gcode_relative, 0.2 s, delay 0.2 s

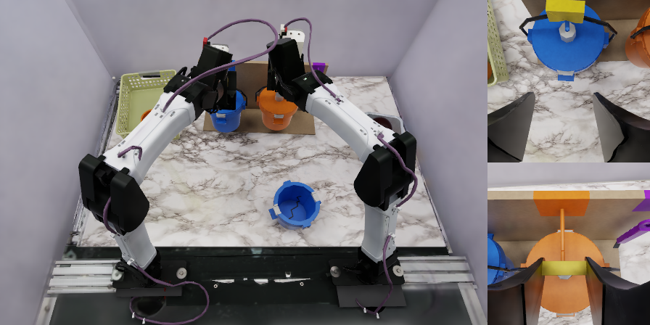R 515 -80 251, 88 -7 -47, -7 -100 1, 44. L 438 114 249, 76 -5 -65, -7 -100 -1, 66. Camera -109 44 852, 49 -1 -87, -1 -100 0

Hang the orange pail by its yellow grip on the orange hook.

T1 G91 G1 X0.1 Y-0.1 Z-4.1 A0.0 B0.0 C0.0 S0.0
